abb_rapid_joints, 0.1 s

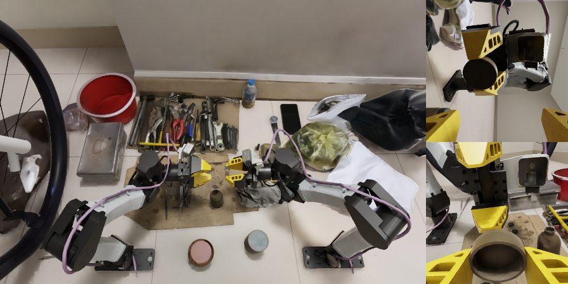R joints 40 93 40 47 -49 0, 239 -3 210, 3 100 -6, 100 -3 -8, 38. L joints -29 83 32 50 61 -90, 228 68 235, 0 -100 0, 0 0 100, 67. Camera -104 44 994, 51 1 -86, -1 -100 -1
T_ROB_R: MoveAbsJ [39.5,93.2,40.0,47.4,-48.7,0.2], vmax, fine, tool0;
T_ROB_R: g_MoveTo 38.3;
T_ROB_L: MoveAbsJ [-28.8,82.7,32.2,50.1,61.3,-90.0], vmax, fine, tool0;
T_ROB_L: g_MoveTo 67.4;

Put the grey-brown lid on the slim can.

T_ROB_R: MoveAbsJ [39.5,90.9,39.9,50.5,-49.9,-0.4], vmax, fine, tool0;
T_ROB_R: g_MoveTo 0.0;
T_ROB_L: g_MoveTo 67.2;
